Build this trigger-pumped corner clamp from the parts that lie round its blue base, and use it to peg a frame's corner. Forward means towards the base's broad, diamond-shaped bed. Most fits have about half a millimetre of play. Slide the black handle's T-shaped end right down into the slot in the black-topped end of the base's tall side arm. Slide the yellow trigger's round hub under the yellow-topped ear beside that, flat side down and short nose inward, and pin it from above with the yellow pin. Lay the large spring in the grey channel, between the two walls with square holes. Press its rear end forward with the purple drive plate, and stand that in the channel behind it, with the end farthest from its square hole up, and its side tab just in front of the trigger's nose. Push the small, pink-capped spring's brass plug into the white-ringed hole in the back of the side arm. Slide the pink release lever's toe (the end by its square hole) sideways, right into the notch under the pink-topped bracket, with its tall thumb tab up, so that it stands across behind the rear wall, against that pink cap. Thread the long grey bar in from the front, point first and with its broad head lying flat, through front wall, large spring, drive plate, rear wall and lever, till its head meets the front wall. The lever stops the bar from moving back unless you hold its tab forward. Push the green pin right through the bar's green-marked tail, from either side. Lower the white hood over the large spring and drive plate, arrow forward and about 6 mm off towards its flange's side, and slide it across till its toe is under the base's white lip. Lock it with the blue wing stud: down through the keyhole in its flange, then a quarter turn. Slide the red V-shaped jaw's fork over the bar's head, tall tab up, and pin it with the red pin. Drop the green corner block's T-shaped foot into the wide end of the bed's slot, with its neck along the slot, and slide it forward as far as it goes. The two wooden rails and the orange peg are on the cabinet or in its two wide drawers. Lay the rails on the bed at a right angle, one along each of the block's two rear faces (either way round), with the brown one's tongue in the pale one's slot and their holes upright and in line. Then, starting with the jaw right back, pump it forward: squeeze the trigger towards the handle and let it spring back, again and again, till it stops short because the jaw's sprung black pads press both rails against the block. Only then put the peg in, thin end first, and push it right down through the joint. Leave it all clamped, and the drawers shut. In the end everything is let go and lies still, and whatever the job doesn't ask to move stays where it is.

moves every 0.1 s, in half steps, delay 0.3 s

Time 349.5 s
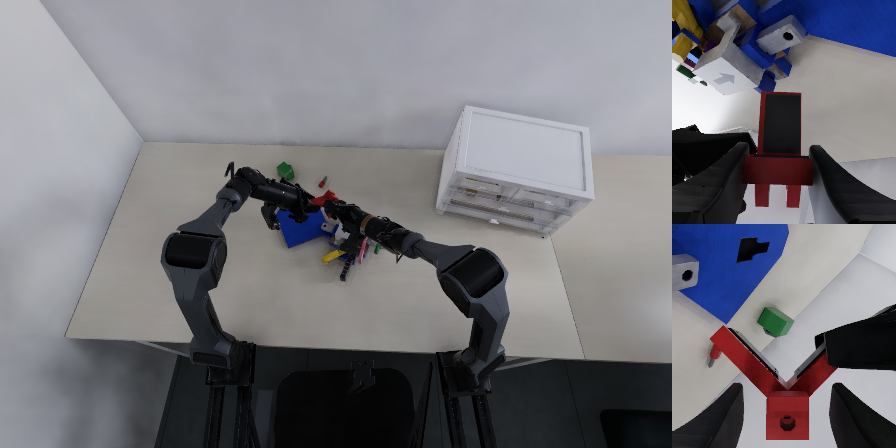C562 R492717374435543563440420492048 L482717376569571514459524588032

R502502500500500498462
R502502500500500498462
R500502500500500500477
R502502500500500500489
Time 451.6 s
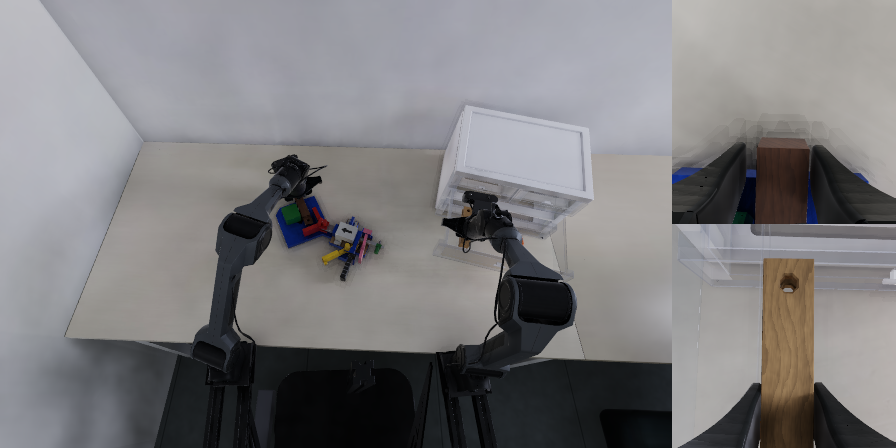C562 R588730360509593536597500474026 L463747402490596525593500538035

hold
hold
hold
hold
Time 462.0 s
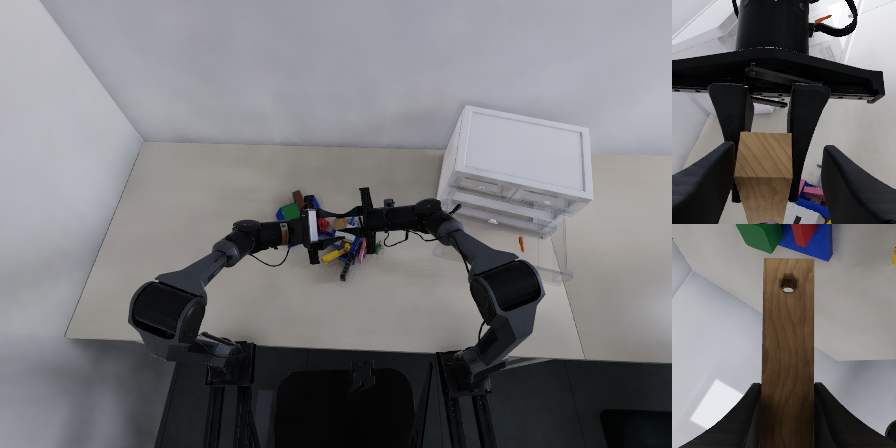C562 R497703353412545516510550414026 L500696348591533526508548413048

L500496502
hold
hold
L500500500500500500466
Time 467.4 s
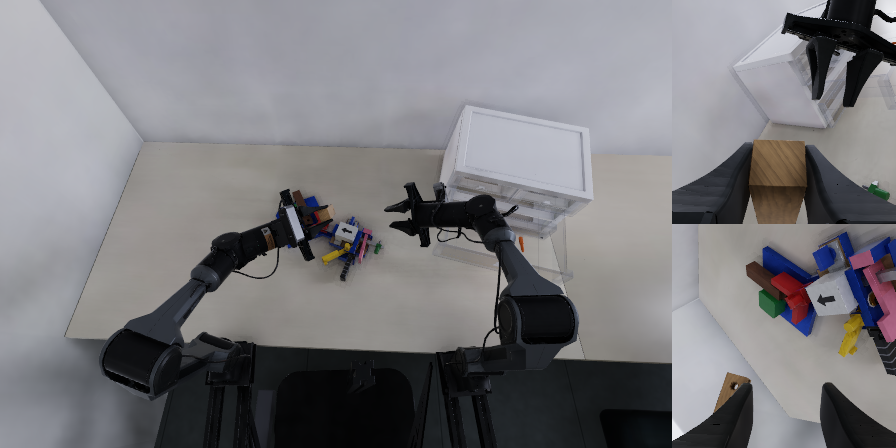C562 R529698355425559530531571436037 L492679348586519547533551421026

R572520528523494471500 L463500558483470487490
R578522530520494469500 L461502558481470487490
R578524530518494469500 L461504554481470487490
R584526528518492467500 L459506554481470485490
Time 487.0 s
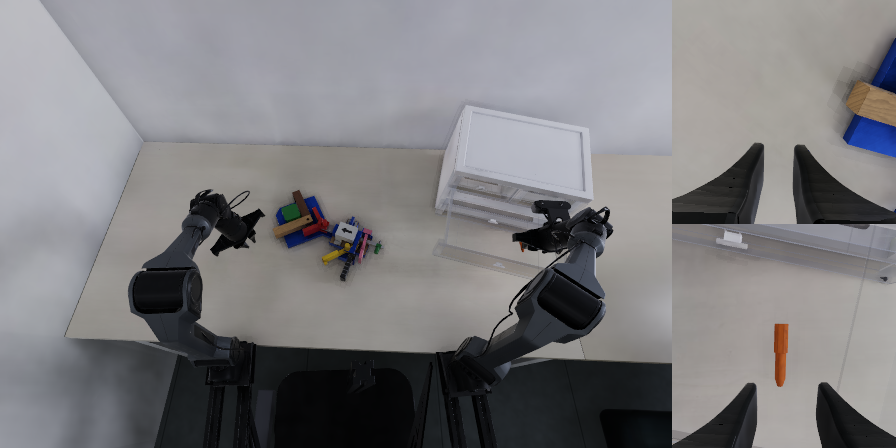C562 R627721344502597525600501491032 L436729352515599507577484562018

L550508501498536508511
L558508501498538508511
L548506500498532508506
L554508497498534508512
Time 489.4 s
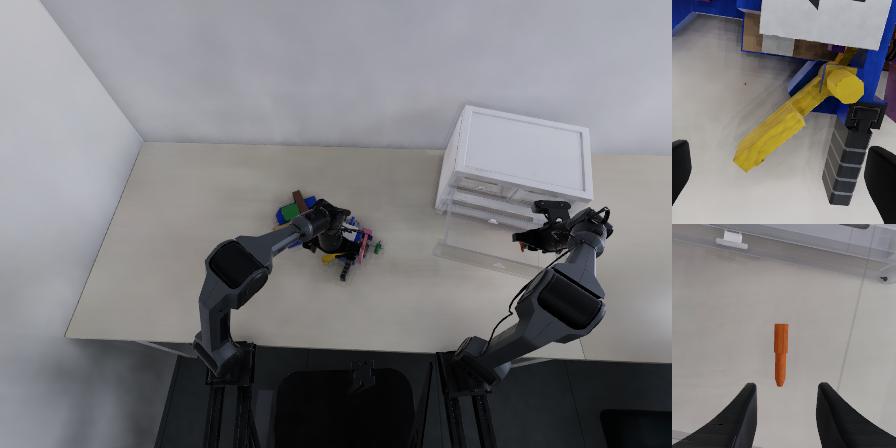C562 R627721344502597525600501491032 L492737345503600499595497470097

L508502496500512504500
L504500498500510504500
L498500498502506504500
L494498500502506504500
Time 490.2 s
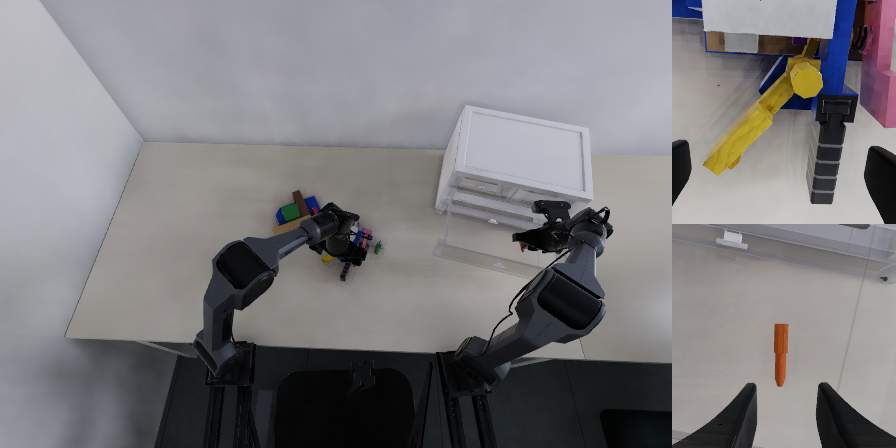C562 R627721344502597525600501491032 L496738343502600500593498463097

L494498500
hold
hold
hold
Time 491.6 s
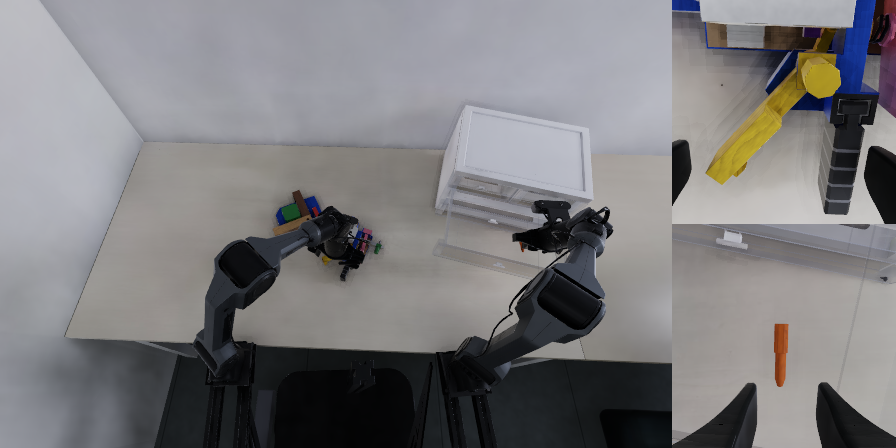C562 R627721344502597525600501491032 L494742343500600500592500461097

L502526502
L502520502
L502514502
L502512502
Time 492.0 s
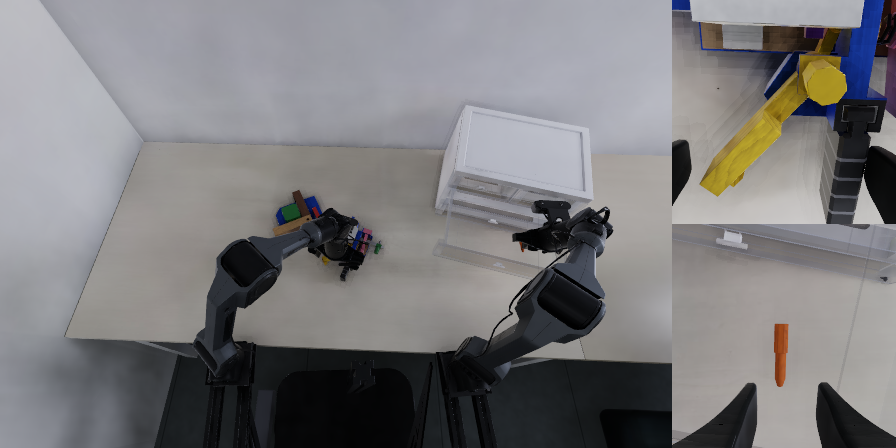C562 R627721344502597525600501491032 L495744343500600500592500461097

L502510502
L502510502
L502508502
L502506500
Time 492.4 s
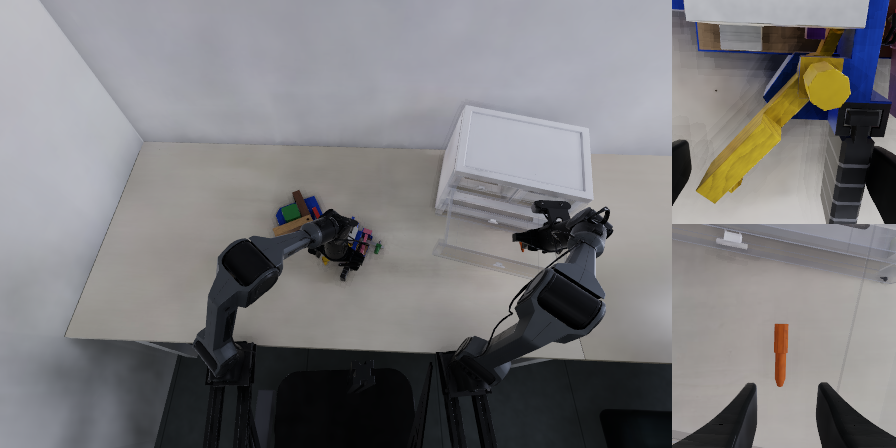C562 R627721344502597525600501491032 L495745343500600500592500461097

hold
hold
hold
hold
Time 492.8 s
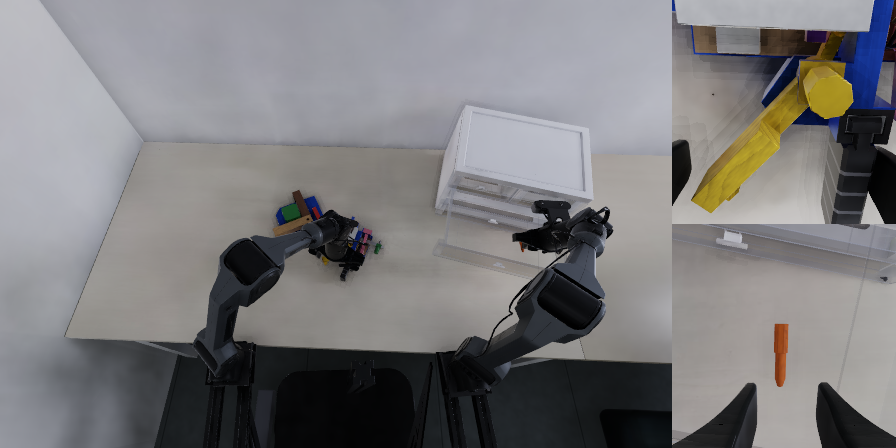C562 R627721344502597525600501491032 L495746343500600500592500461097

L508500496500500502482
L514498491498500502482
L520498491498500502476
L518496495500498500484
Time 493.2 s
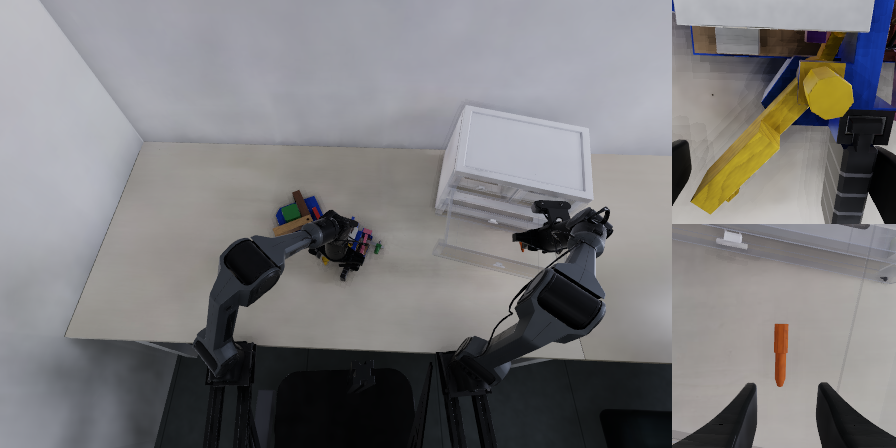C562 R627721344502597525600501491032 L495746343500600500592500461097

L514494497500498500493
L512494497500496500484
L518494495500498500484
L512494497500496500492
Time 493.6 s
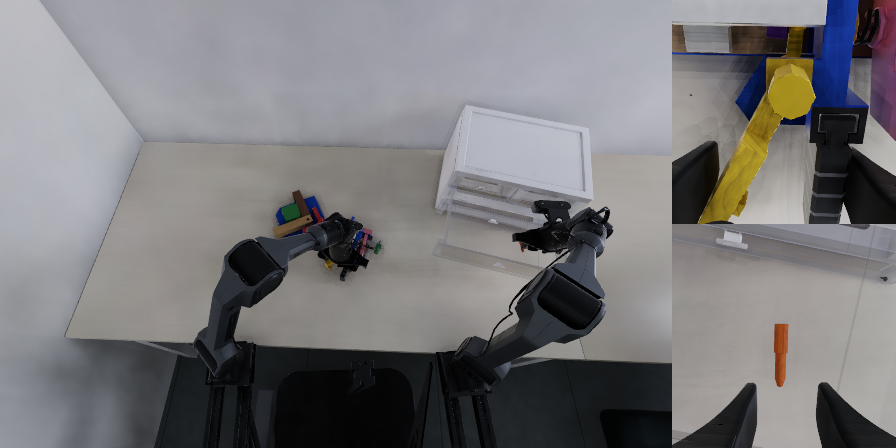C562 R627721344502597525600501491032 L498747341500600500591500460066

L512494497500496500484
L516494497500496500485
L510494499500496500480
L504494502500496500486
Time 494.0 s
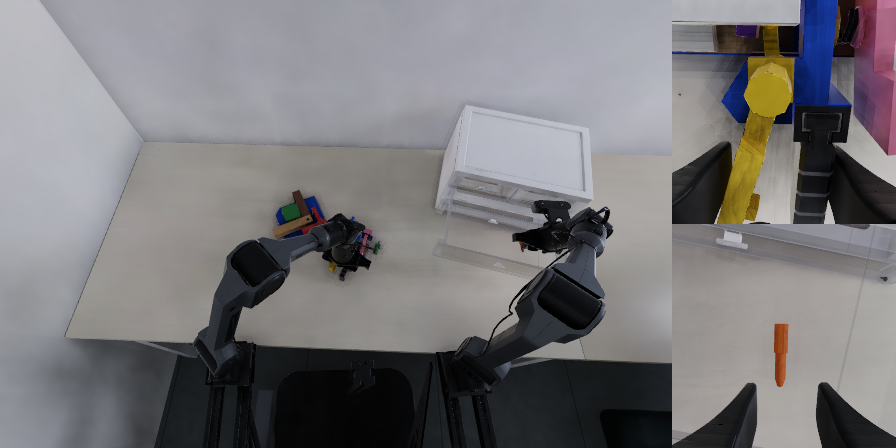C562 R627721344502597525600501491032 L499747341500600500591500459051

L502494502500496500490
L500494502500498500490
L500494504500498500490
L500496502
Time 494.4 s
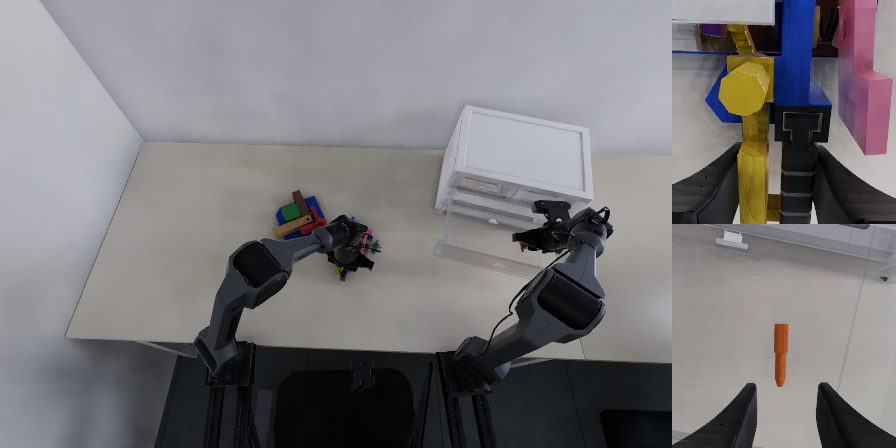C562 R627721344502597525600501491032 L501747340500600500592500460035

L500496502
L500496502
L500496502
L500496502
L500496502
L500496502
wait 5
L496498504500500500516
L490496506500500500516
L486498509500500498526
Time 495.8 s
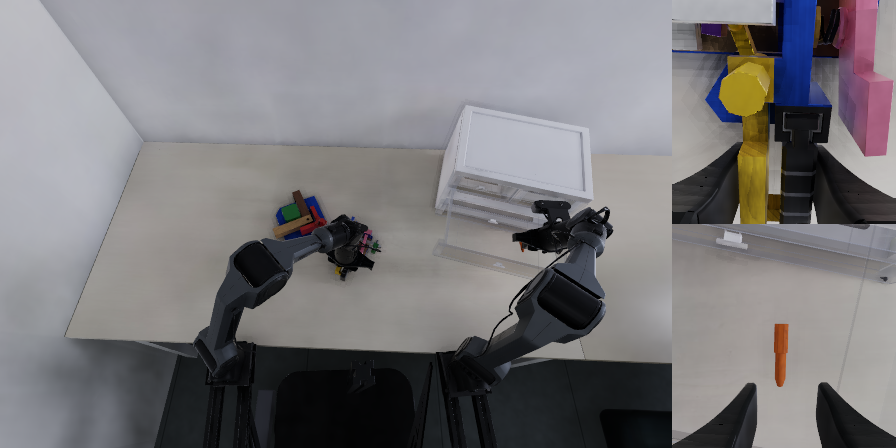C562 R627721344502597525600501491032 L501747340500600500592500461035

L486500509500500498517
L482504507500502498522
L480506505500502500515
L480508501500502500517
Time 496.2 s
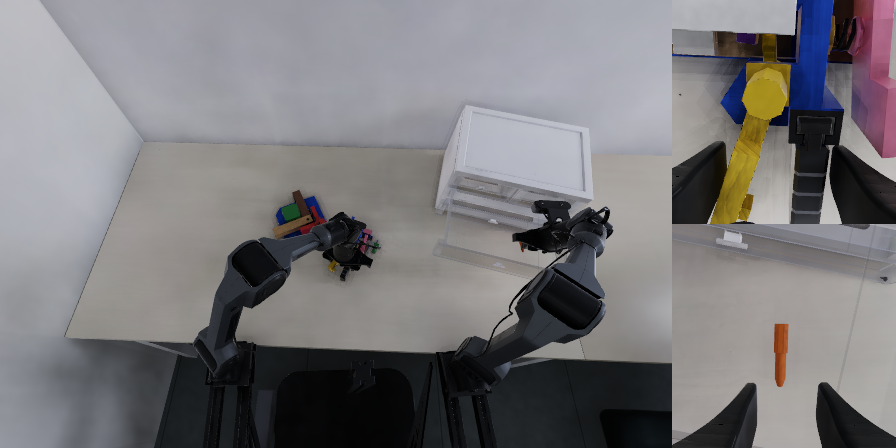C562 R627721344502597525600501491032 L500746342500600500592500461061

L480510501498500500511
L486510499498500500505
L490510499
L500508492500500500490
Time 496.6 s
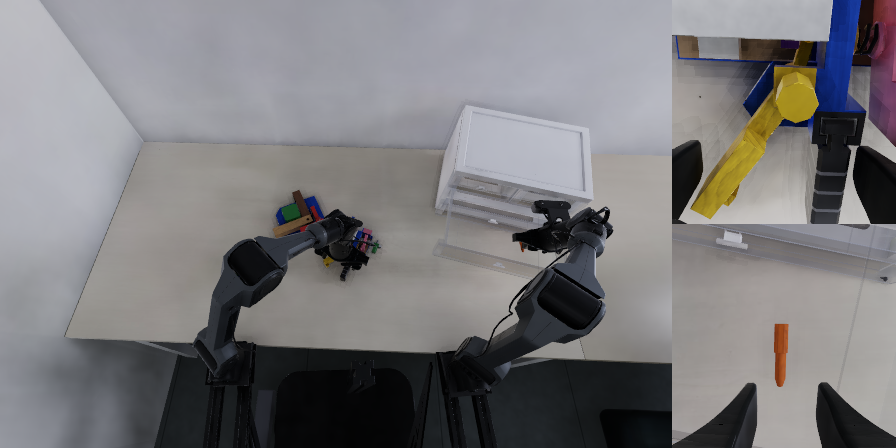C562 R627721344502597525600501491032 L497745343500600500592500461087

L505508488498502500490
L511508487498500500480
L515508487500500500485
L512510491500500500493
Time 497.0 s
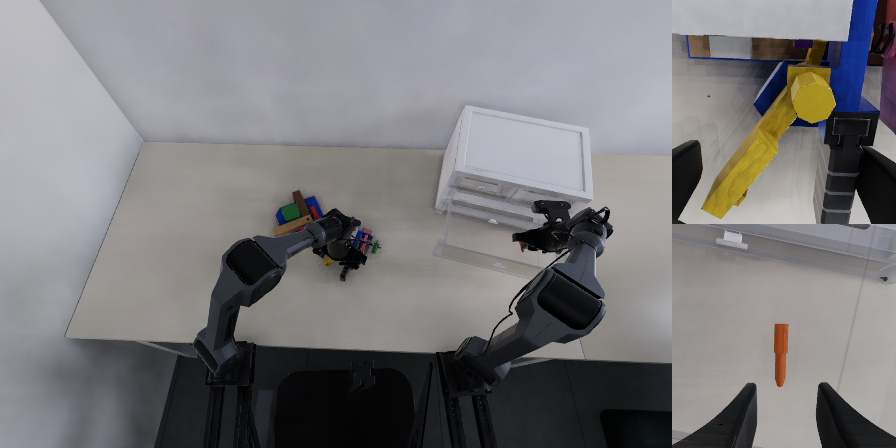C562 R627721344502597525600501491032 L496745343499600500592501461083

L510512492498498500484
L515510489498500500484
L515512489498498500478
L515512489498498500484
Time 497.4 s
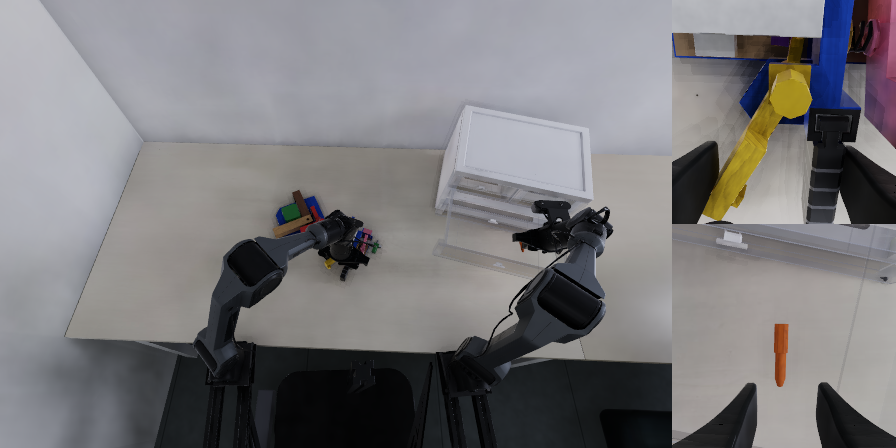C562 R627721344502597525600501491032 L498745342500600500592500461066

L508512492498496500479
L502512494498498502485
L500512496498498502490
L498512496498500502490
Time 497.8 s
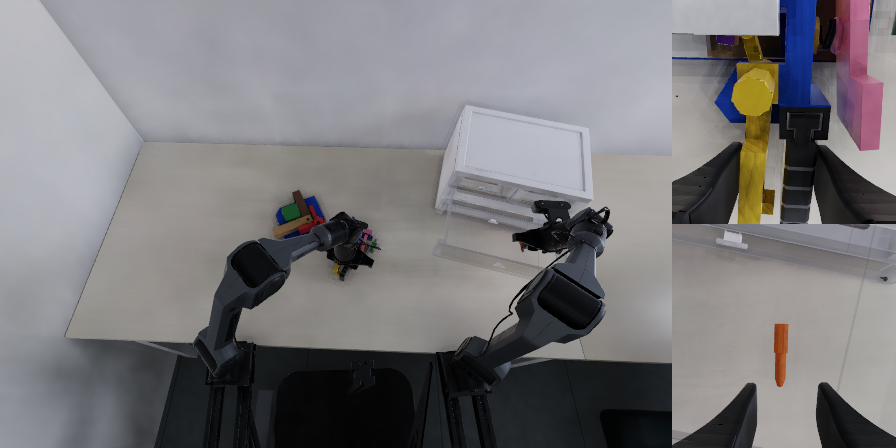C562 R627721344502597525600501491032 L501745341500600501591500459039

L498512496498500502490
L498512496
L498512496
L498512496
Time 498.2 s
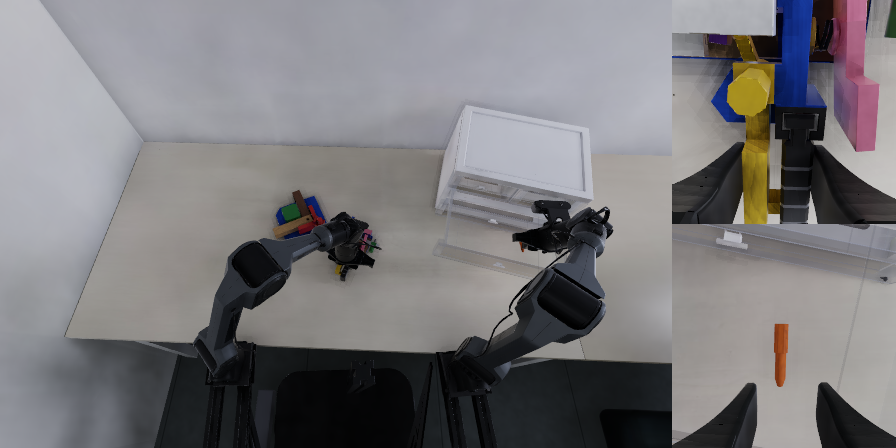C562 R627721344502597525600501491032 L501745341500600501592500461035

L498510496
L498510496
L498510496
L498510496
L498508496
L492508500498500500516
L486510503498500500516
L482508505500500500526
L484498509502500498517
L485492511502500496522
L485488511502500496515
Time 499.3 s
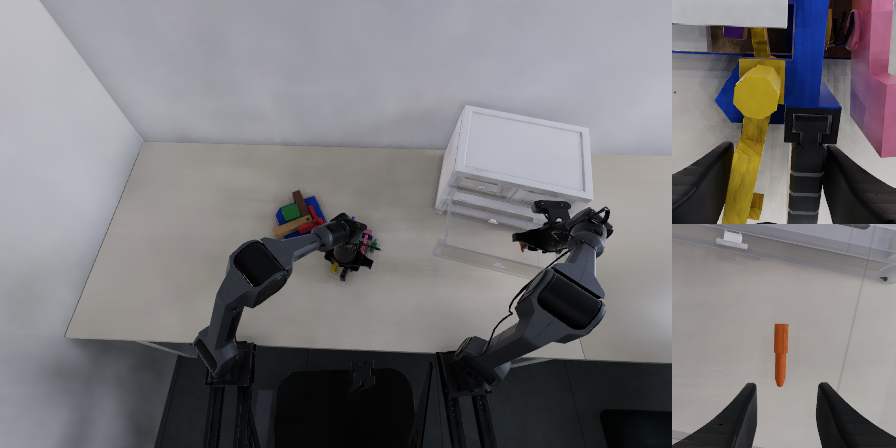C562 R627721344502597525600501491032 L500747340498600499592501461053

L485486511504502496517
L489484511504502496511
L497480510504502494505
L501480510504500494500
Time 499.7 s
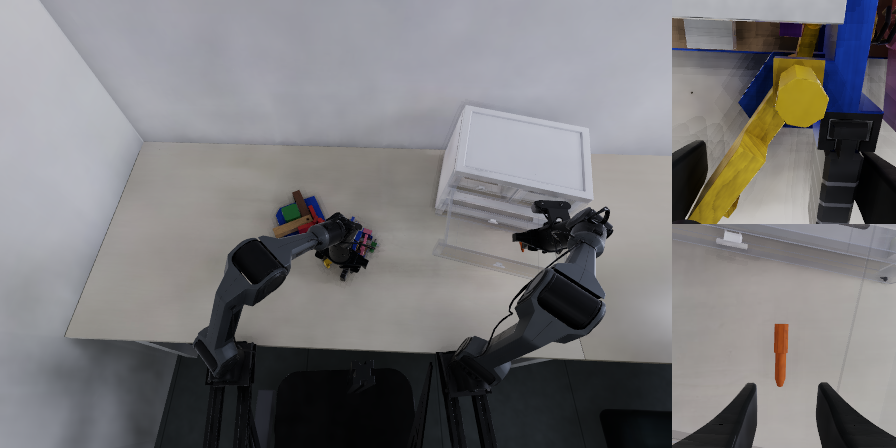C562 R627721344502597525600501491032 L497748341498600498592502461079

L508480504504500496490
L514480499504500496490
L520480497504500496480
L522480499504500496485
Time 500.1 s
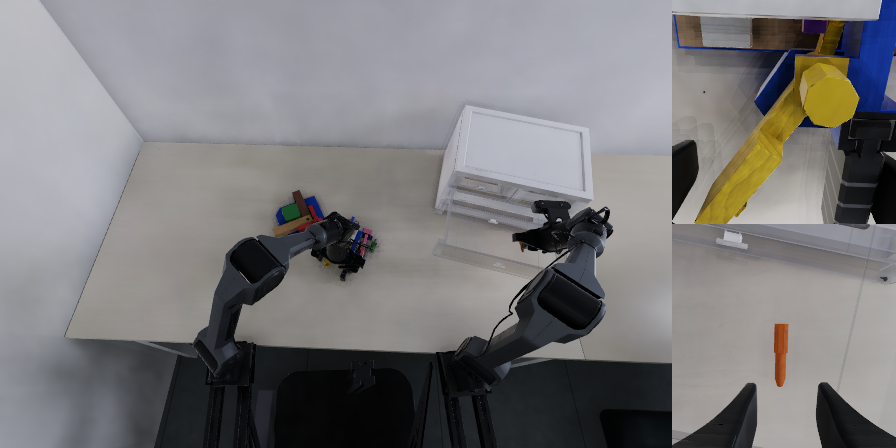C562 R627721344502597525600501491032 L495749342497600498592502461087

L518480501504498496492
L518482501504498496484
L522484501504498496484
L520484501504498496478
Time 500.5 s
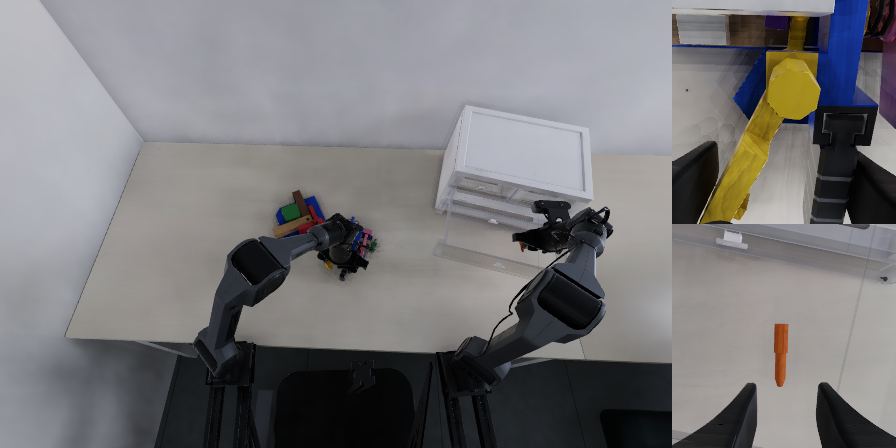C562 R627721344502597525600501491032 L497748341498600498592501460066

L520484499504498496484
L514484503504498496479
L508484506502498498486
L504484506502498498490
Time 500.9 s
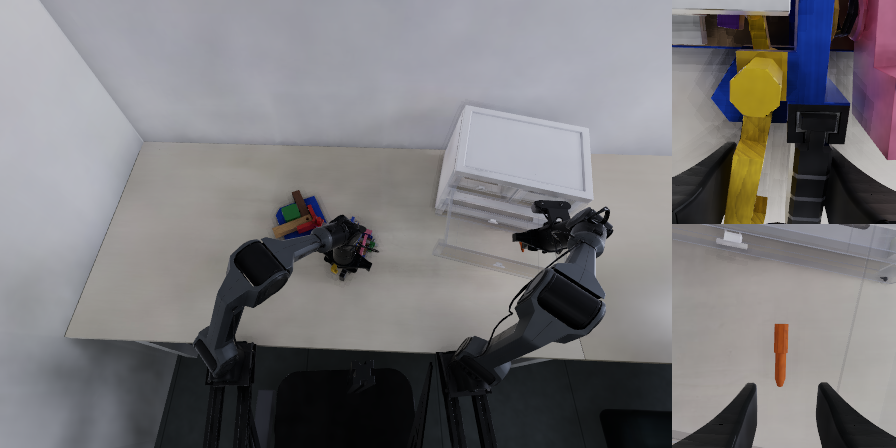C562 R627721344502597525600501491032 L499748340498600499591501460045

L504484506504500498490
L504484506504500498490
L504484508
L504484508
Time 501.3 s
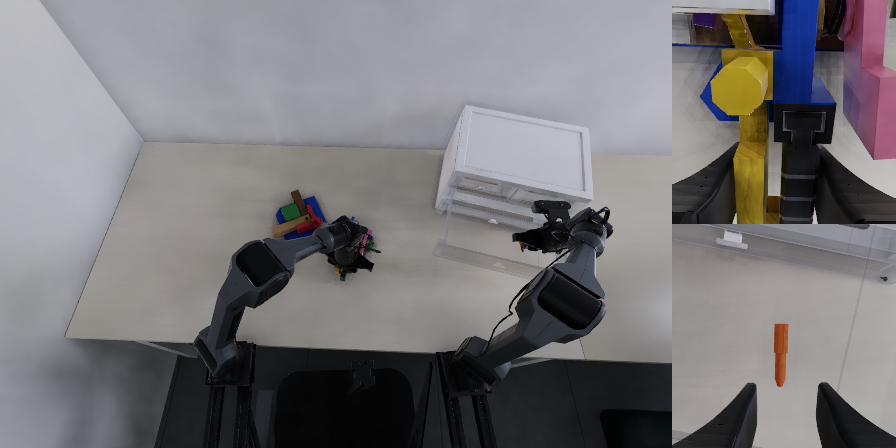C562 R627721344502597525600501491032 L501748339499600499592501460035

L504484506
L504486506
L502486506
L502488506
L502488506
L502488504
L498488508502500498516
L493490512502500496516
L489496513502500496526
L484516503498500498517
L480526497496502500522
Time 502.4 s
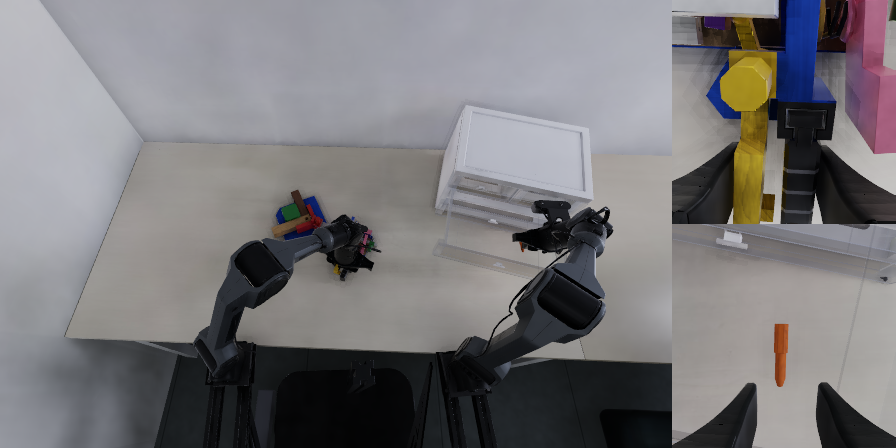C562 R627721344502597525600501491032 L500746340499600500592501461044

L478530493494502502515
L476532491492502502517
L478532493492502502511
L482532491492502502505
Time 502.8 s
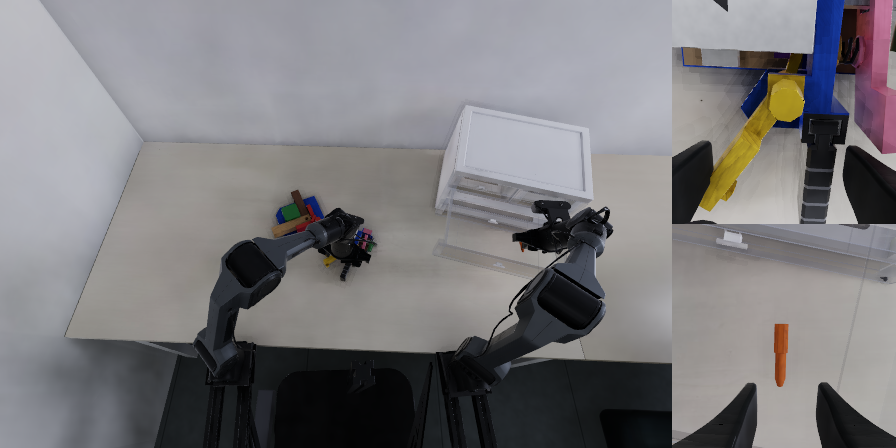C562 R627721344502597525600501491032 L499742344501600503592500462073

L487532489494502502500
L495532482494502502490
L503532478492500502490
L509532476492500502480
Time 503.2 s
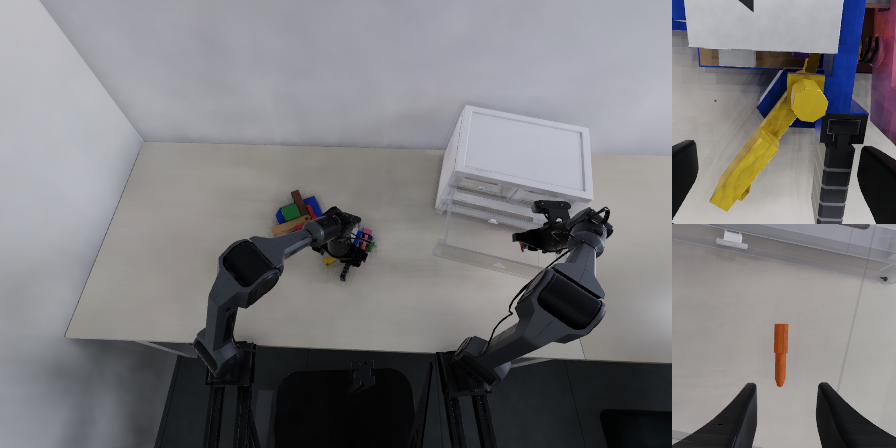C562 R627721344502597525600501491032 L497742344501600502592500461090

L511532475492500502484
L507532480492500504492
L507534480492500504484
L509536478492500504485
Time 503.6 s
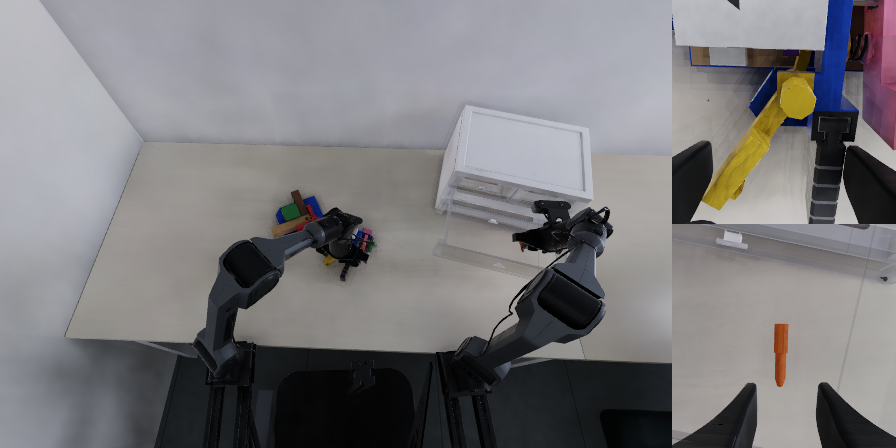C562 R627721344502597525600501491032 L498742344501600503592500460069

L511538475492500504478
L513538475492500504485
L513540473490500503481
L515540473490500501487
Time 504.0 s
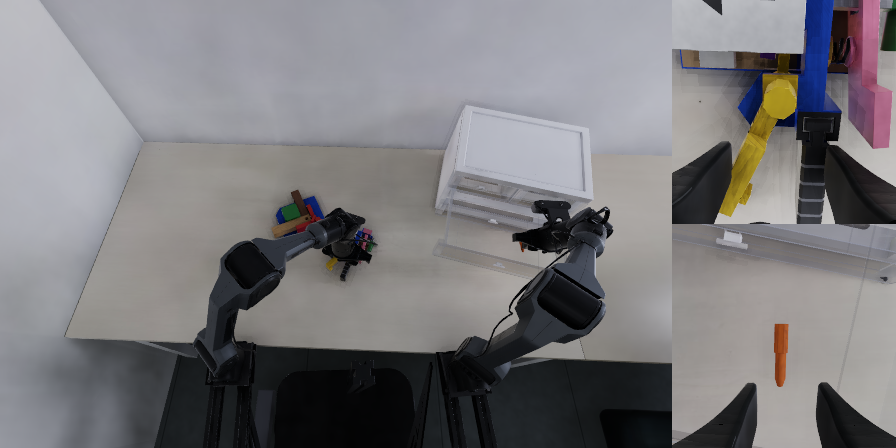C562 R627721344502597525600501491032 L499741344501600504592500461047

L519540473492502498493
L523538471492502498500
L523538471490500497500
L525538471490500497500
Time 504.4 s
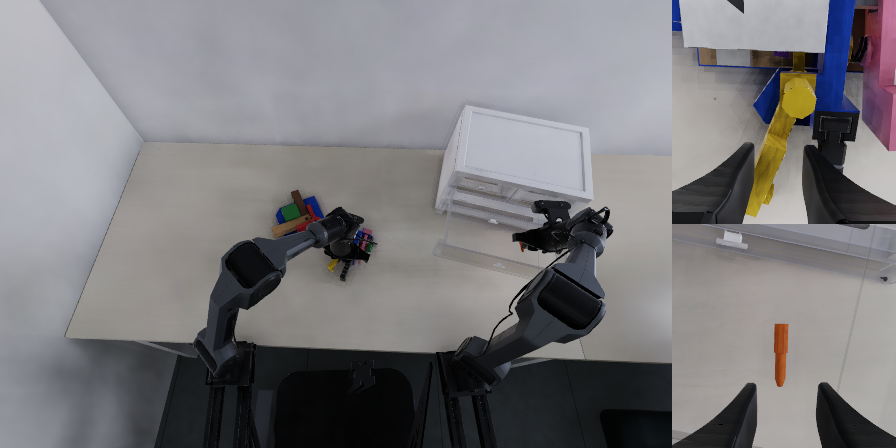C562 R627721344502597525600501491032 L497741344498600504592504461026

L525538471492502496500
L523538471492502496500
L524538469492500496500
L523536471492502496500
L523536471492502496500
L523536471492502496500
L523536471492502496500
L523536473492502496500
L519536473492502496525
L515538475492502496525
L503536482492502496529
L507536480492502494518
L509538480494504494523
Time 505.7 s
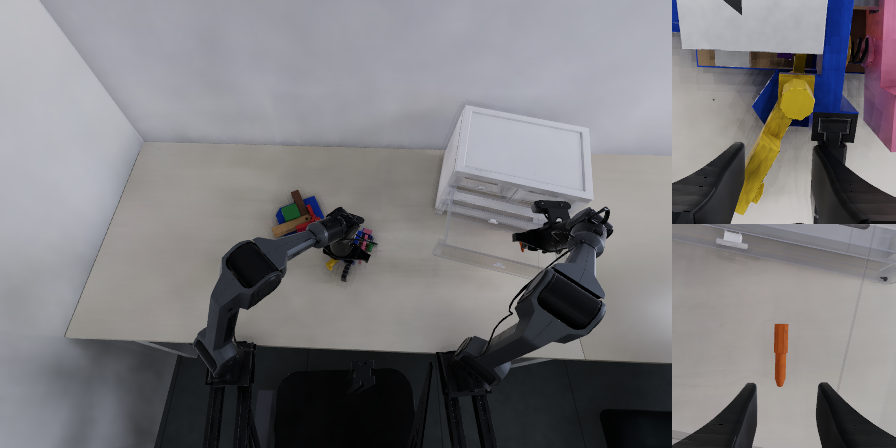C562 R627721344502597525600501491032 L497741344497600504592504461042

L509538480494504494516
L511538479494504494519
L513538479494506492512
L519538477494506492507
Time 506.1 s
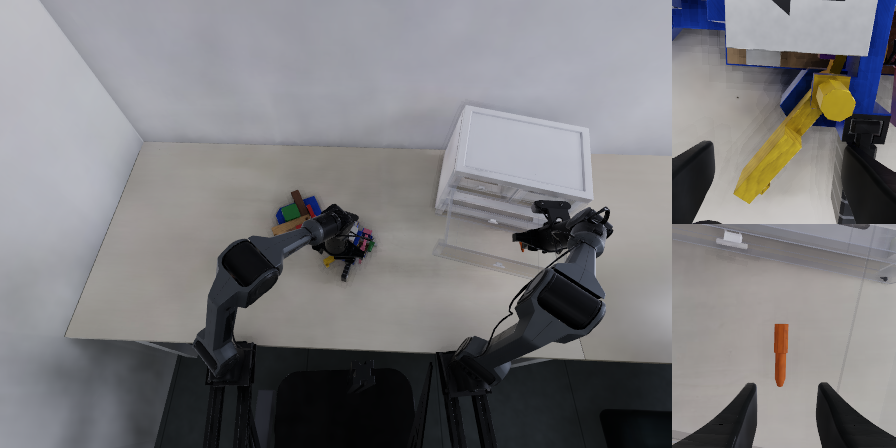C562 R627721344502597525600501491032 L494741346496600503593505463071

L523538475494504494500
L529538471494504494492
L534540466492504496491
L538538464492504496480
